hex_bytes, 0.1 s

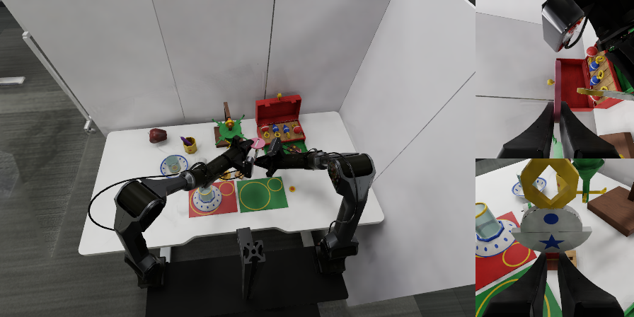R 67 852 543, -86 44 27, 36 14 92, 12. L 35 745 553, 67 16 72, 0 98 -22, 5. Camera 975, -1 84 55, 100 1 0

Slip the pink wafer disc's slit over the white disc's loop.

800800800800800800FFF7FC84B7F87FE8047E8FFF
